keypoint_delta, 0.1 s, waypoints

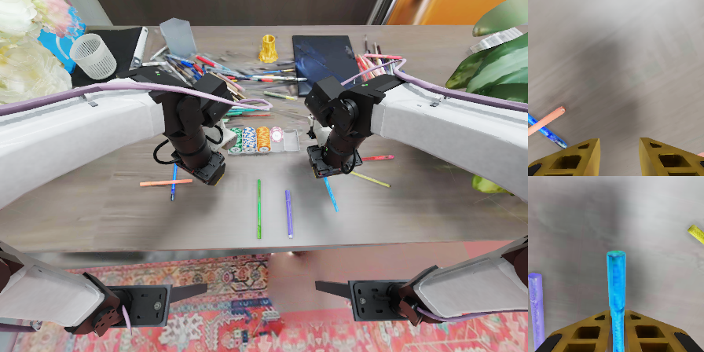R 152 476 230, 0 100 1, 97 0 23, 5. L -129 460 215, 0 100 -1, 85 0 -53, 25. Camera 553, 1 91 42, 100 -1 0

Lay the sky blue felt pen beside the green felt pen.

R400510469505500505495500499 L396480508483500480533500528
